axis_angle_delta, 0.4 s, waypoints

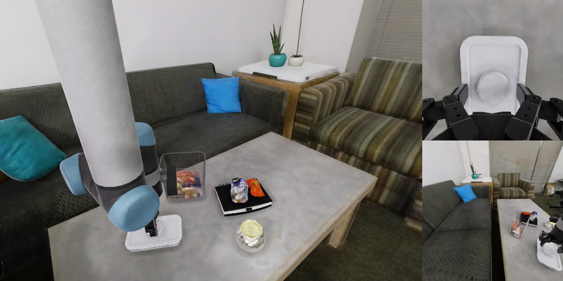R 516 116 71, 0 0 -100, -62 -78 0, 68. Camera 303 -309 576, 65 59 -48, 67 -74 -2

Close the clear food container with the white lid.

position: -0.3 0.1 -1.5; rotation: 0.17 0.98 0.06 0.3; gripper: 6.8
